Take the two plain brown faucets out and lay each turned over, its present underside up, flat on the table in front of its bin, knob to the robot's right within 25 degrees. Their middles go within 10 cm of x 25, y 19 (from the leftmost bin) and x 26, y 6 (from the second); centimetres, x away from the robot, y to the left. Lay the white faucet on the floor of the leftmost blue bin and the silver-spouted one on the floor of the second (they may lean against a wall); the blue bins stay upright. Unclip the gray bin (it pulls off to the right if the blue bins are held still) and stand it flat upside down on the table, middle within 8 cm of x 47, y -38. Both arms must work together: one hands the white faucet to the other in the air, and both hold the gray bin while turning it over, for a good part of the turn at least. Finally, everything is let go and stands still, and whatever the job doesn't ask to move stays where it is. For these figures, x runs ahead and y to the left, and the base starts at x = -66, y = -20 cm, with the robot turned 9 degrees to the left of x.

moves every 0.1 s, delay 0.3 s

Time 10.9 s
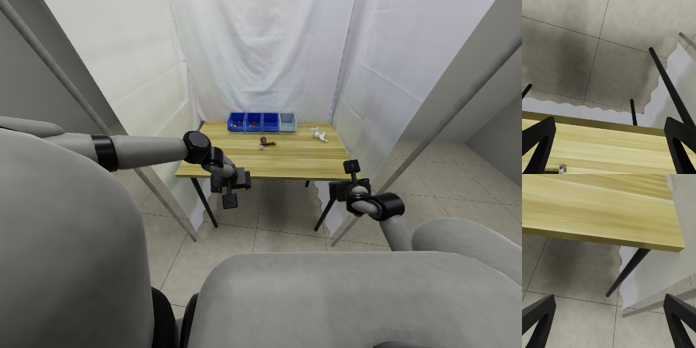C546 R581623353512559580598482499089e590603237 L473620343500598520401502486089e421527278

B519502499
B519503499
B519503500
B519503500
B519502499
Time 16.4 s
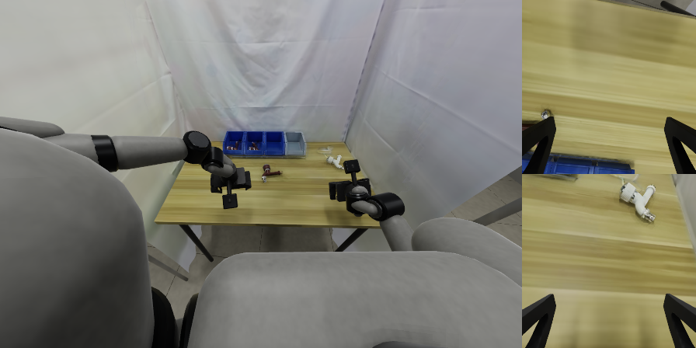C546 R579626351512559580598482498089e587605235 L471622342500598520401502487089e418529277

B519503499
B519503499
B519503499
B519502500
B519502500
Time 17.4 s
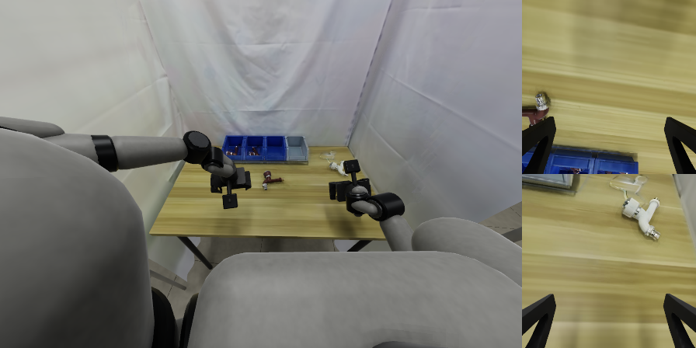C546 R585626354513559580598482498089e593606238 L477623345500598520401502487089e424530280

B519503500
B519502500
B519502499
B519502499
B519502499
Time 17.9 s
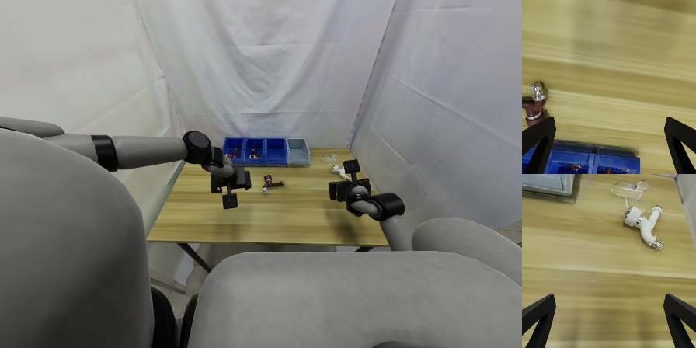C546 R584624353512559580598482499089e592603237 L476620344500598520401502487089e423527279

B519503500
B519503500
B519503499
B519502499
B519502500
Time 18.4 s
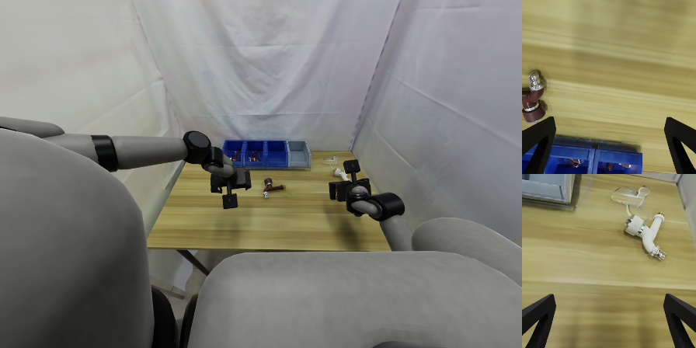C547 R580624352512559580598482499089e588604235 L472620342500598520401502487089e420528277

B520502500
B520503499
B520503499
B519503499
B519502500
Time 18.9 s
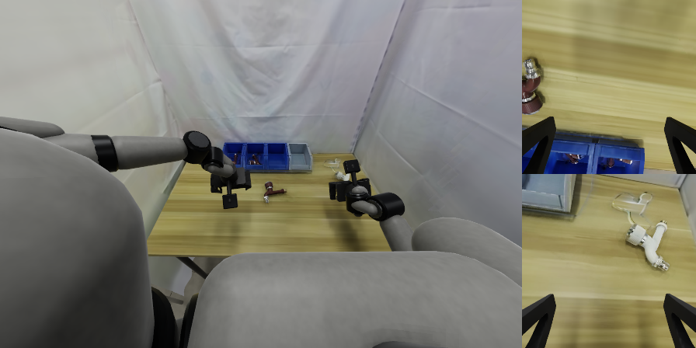C546 R580623353512559580598482499089e588603237 L471619343500598520401502486089e419527278

B519502500
B519502499
B519502499
B519503500
B519503500
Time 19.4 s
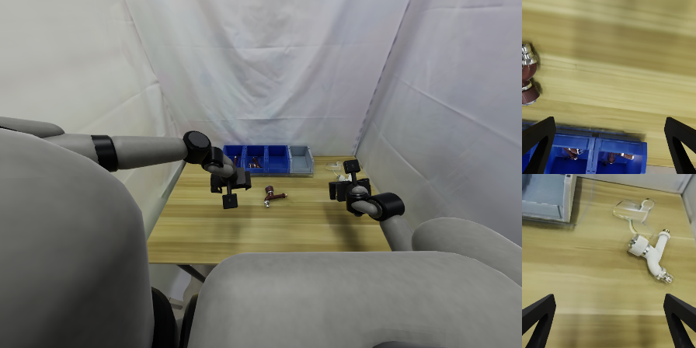C547 R582624353511559580598482500089e591604237 L474620342500598520401502485089e422528277

B519503499
B520502499
B520502500
B520502500
B519503499
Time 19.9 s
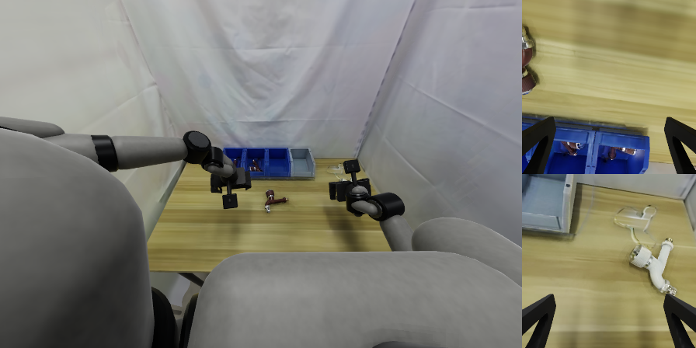C547 R580627351513559580598482498089e588606235 L472623342500598520401502487089e419530277

B519503499
B519503499
B519502500
B519502500
B519502499
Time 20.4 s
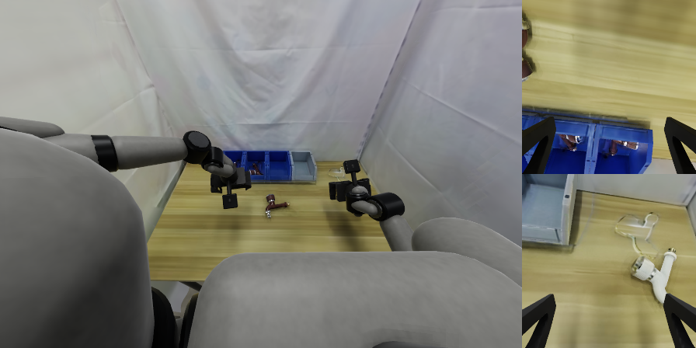C546 R581623354512559580598482499089e590603238 L473619344500598520401502486089e421526279

B519502499
B519503499
B519503500
B520503500
B520503500
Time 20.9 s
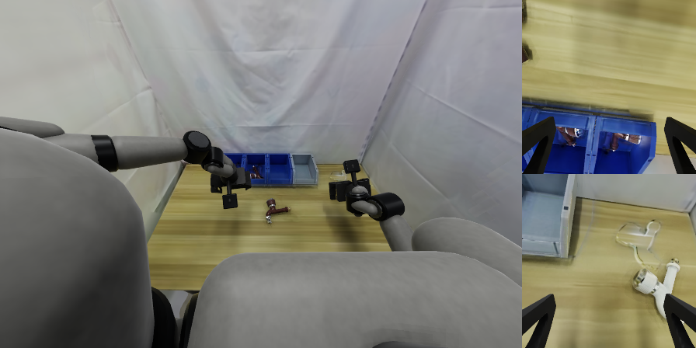C546 R577619351513559580598482497089e584598234 L469615343500598520401502488089e415522278

B520502500
B519502499
B519502499
B519502499
B519503500
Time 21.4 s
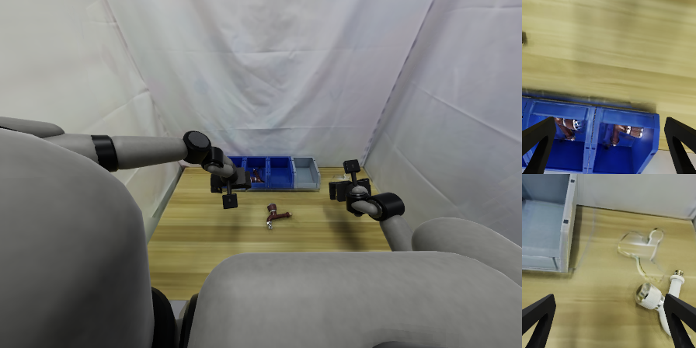C546 R585623354512559580598482498089e593603237 L477620345500598520401502487089e424527280

B519503500
B519503499
B519502499
B519502499
B520502499
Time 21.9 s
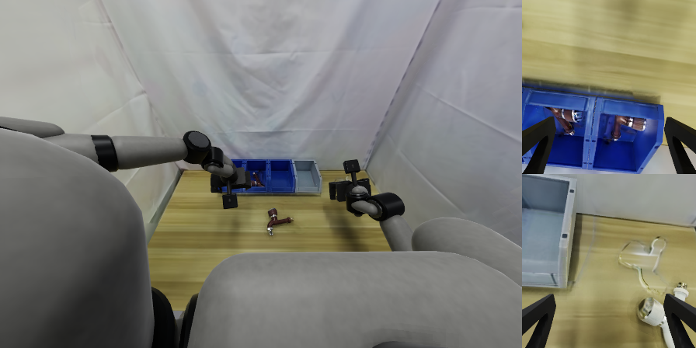C547 R580623351512559580598482499089e589603235 L472619342500598520401502486089e420527276

B520503500
B520503500
B519503499
B519502499
B519502500
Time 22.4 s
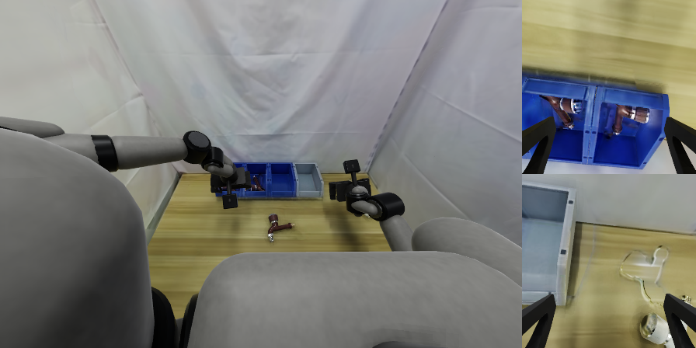C546 R580623352512559580598482499089e589602236 L472619342500598520401502486089e420526277

B519502500
B519503500
B519503499
B519503499
B519502499
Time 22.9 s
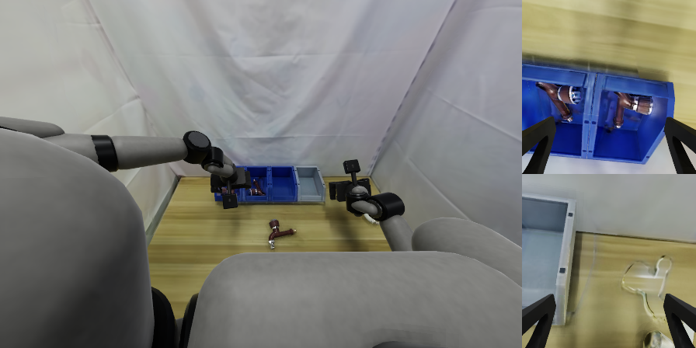C546 R580623354512559580598482499089e589603238 L472619344500598520401502486089e420526279

B519502499
B519502500
B520502500
B520503499
B520503499
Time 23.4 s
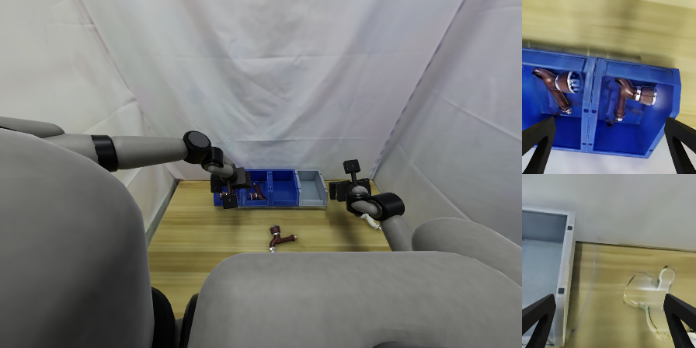C547 R583622352512559580598482499089e591601235 L474618342500598520401502486089e422525277

B519503500
B514502500
B509501500
hold
hold
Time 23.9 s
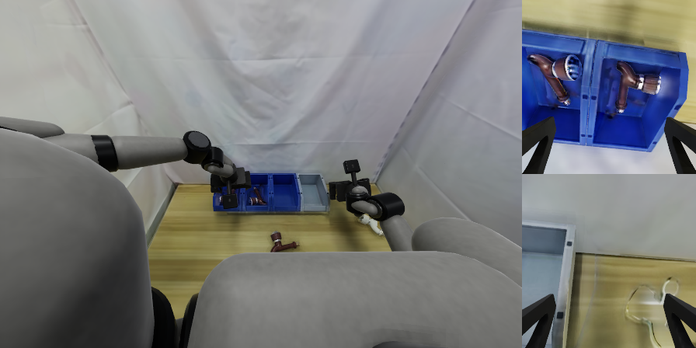C547 R580626354513559580598482498089e587606238 L471622346500598520401502487089e418530280

hold
hold
L512502508500498500460
L524506516501497499460
L527506515500497499460
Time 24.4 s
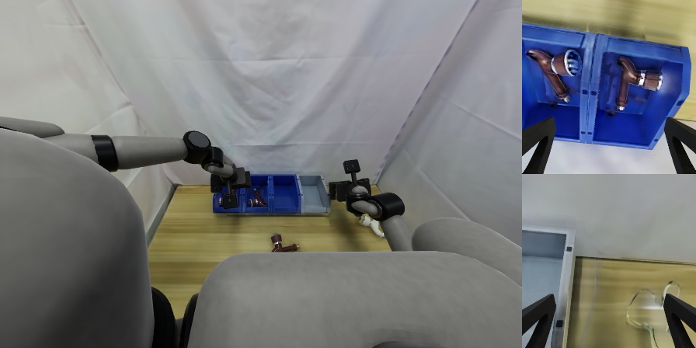C547 R580626354513559580598482498089e587606237 L471622345500598520401502487089e419530281

L526507512499497499475
L523507515500496499491
L523506514500497499500
L515504506
L511503506499498500500
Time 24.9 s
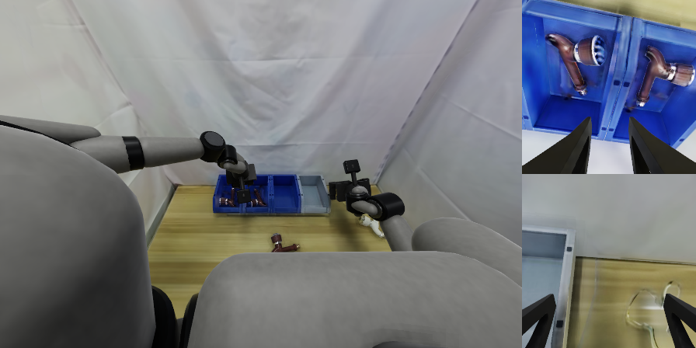C547 R580626354513559580598482498089e587606237 L481625353500598522402504482029e423535287

L511503507
L511503507499498500500
L511502504
L507502504499498500500
L506502503
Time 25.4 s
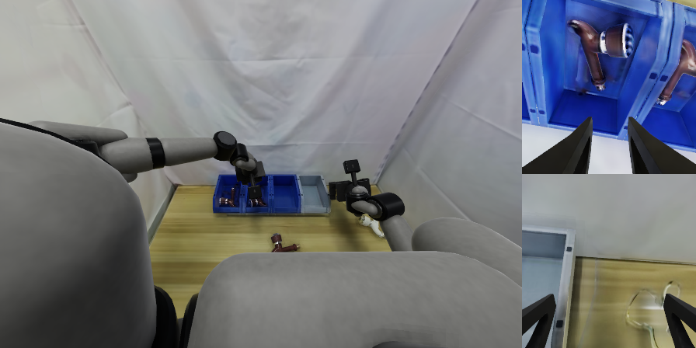C547 R580626354513559580598482498089e587606237 L489627358501598522402505479028e427540293

L506502503500498500500
L506501503
L505501504
L503501503
hold
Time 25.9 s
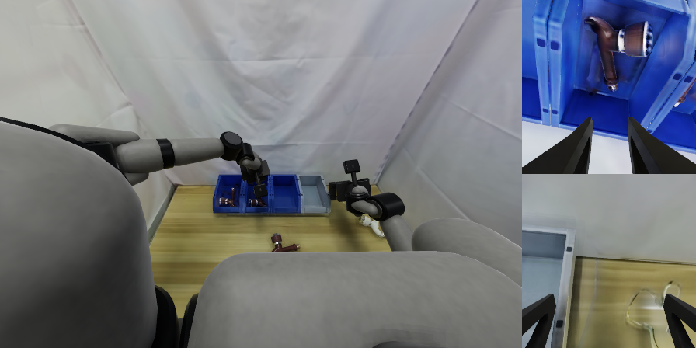C547 R580626354513559580598482498089e587606237 L493628360501598522403506477028e430542295

hold
L498500500
hold
hold
hold
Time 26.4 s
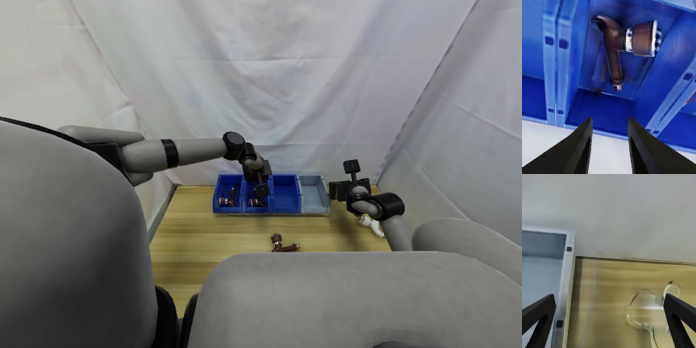C547 R580626354513559580598482498089e587606237 L494628360501598522403507477028e431543296

hold
L499513505499500500500
L498527509498501500500
L499528506
L504528501
L506527503500501499500
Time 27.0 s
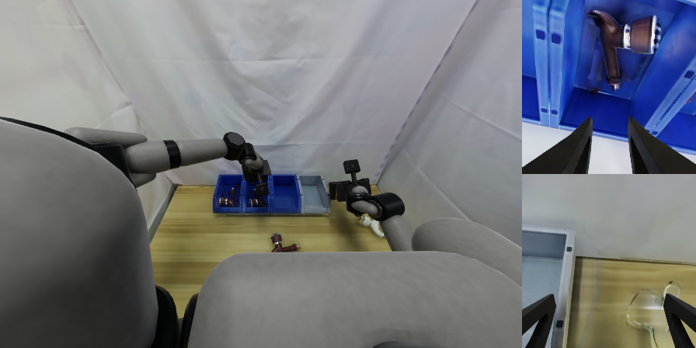C547 R580626354513559580598482498089e587606237 L492632363499598521403505476028e432545297

L505519500
L504517498
L503517500
L503518499
L503514498
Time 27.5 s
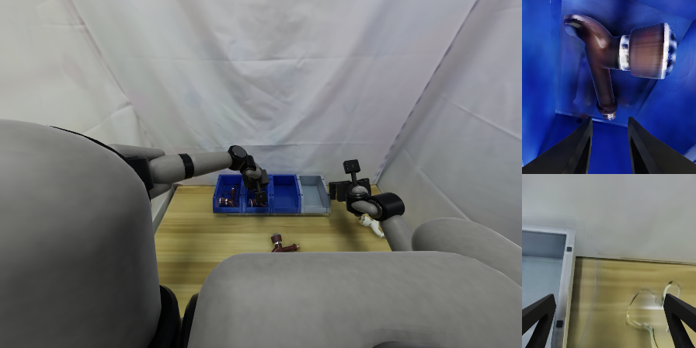C547 R580626354513559580598482498089e587606237 L492645364498598519403503475028e436554299

L503509500
L504507501
L503507500
L503507500
L503506500
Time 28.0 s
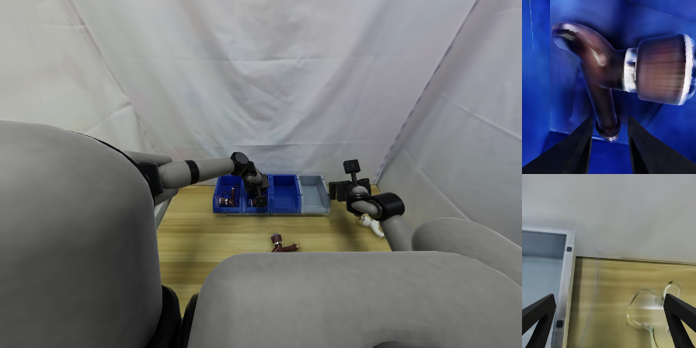C547 R580626354513559580598482498089e587606237 L492652364498598519403503476028e438558299

L503506500
L503505500
L503502500
L503499500
L503499500
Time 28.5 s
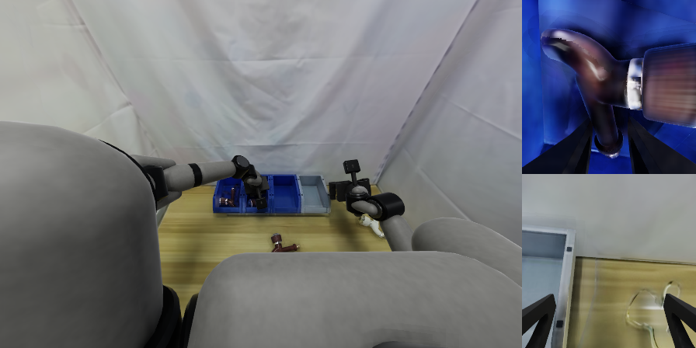C547 R580626354513559580598482498089e587606237 L492656364498598519403503476028e440560300

L503499500
L502499500
hold
hold
hold
L500499500500500500471
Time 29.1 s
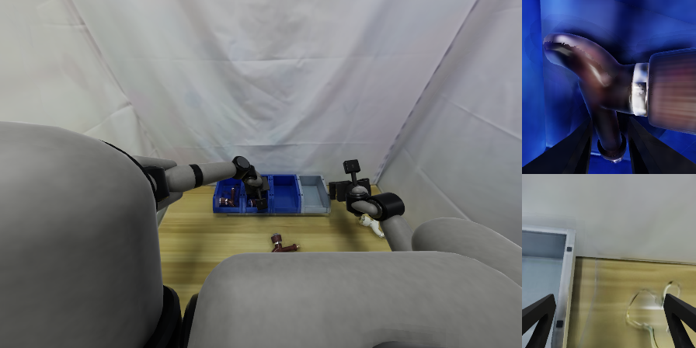C547 R580626354513559580598482498089e587606237 L493656364499598519403504477028e440561300

L500499500500500500471
L500499500500500500477
L500499500500500500477
L500499500500500500477
hold
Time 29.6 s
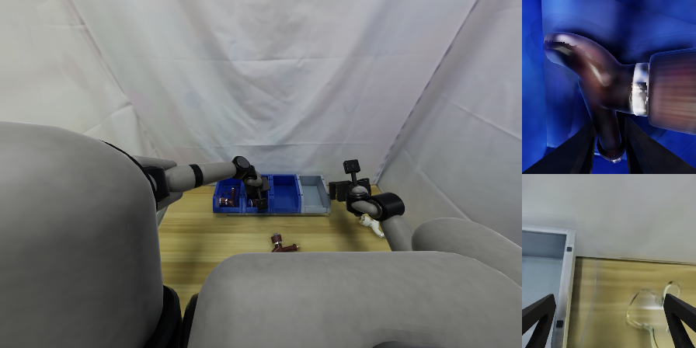C547 R580626354513559580598482498089e588605237 L493656364500598520403504477023e440560300

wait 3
R494496500500495507469 L501490500
R487493501500490513469 L502481500
R488491501500488514482 L503473500
R484494499499487516500 L499471502
R485495499499488515500 L498471501
R485495500499488515500e501498499 L498471500
R486495499499488516500e503497500 L497466501
